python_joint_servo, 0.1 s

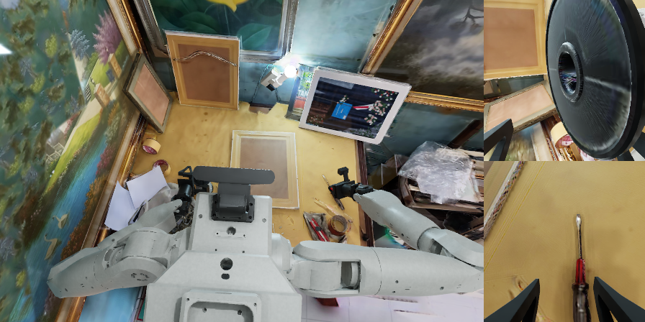R joints -28 -88 70 104 -77 -14 6, 460 -450 82, 51 32 -80, 40 -91 -11, 49. L joints -17 54 -30 -125 -46 45 5, 444 244 137, 92 0 -38, -38 -1 -92, 89. Camera -123 -29 1325, 49 3 -87, 7 -100 1
right.servo_j([-0.488, -1.532, 1.215, 1.811, -1.352, -0.246, 0.107])
right.gripper.move(0.049)
left.servo_j([-0.302, 0.948, -0.517, -2.182, -0.795, 0.781, 0.089])
left.gripper.move(0.089)

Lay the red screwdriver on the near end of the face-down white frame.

right.servo_j([-0.472, -1.549, 1.230, 1.812, -1.322, -0.260, 0.082])
right.gripper.move(0.050)
